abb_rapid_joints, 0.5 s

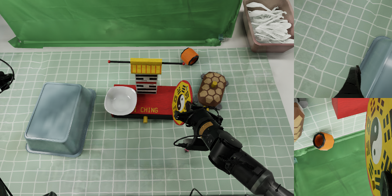R joints 39 64 -42 -46 29 -101, 297 -149 220, 79 22 -58, -4 95 31, 4. L joints 26 82 -80 -1 58 -1, 345 457 263, 52 24 -82, 41 -91 0, 49. Camera 6 -30 848, 45 2 -89, 2 -100 -2
T_ROB_R: MoveAbsJ [39.4,64.1,-41.9,-46.0,29.2,-101.1], vmax, fine, tool0;
T_ROB_R: g_MoveTo 4.0;
T_ROB_L: MoveAbsJ [25.8,81.7,-80.3,-1.2,58.0,-1.0], vmax, fine, tool0;
T_ROB_L: g_MoveTo 48.8;

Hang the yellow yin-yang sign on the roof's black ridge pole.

T_ROB_R: MoveAbsJ [37.7,73.7,-53.8,-51.7,39.3,-107.0], vmax, fine, tool0;
T_ROB_R: g_MoveTo 0.0;
T_ROB_L: g_MoveTo 49.7;
